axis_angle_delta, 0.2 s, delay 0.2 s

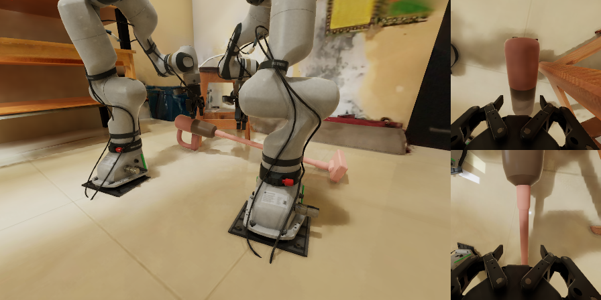R 397 -50 151, -26 -8 -96, 96 4 -26, 89. L 385 202 198, 2 -10 -99, 100 0 2, 89. Camera -586 -405 415, 86 39 -34, 41 -91 0

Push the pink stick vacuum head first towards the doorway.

right position: -0.2 0.0 -1.7; rotation: 0.14 -0.95 0.29 0.5
left position: 0.1 -0.5 -1.7; rotation: 0.16 0.81 -0.57 0.4
